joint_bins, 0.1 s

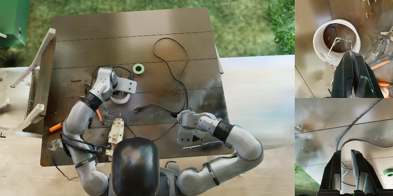R joints -115 -88 98 -33 -13 -23 66, 236 -154 98, 24 -3 -97, 14 99 0, 13. L joints -109 43 -90 29 -20 27 -83, 350 106 90, -2 -8 -100, -98 19 0, 1. Camera 33 -22 976, 31 1 -95, -2 -100 -1

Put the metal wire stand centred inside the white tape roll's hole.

128 128 128 128 128 128 128 38 127 124 122 133 123 128 131 0
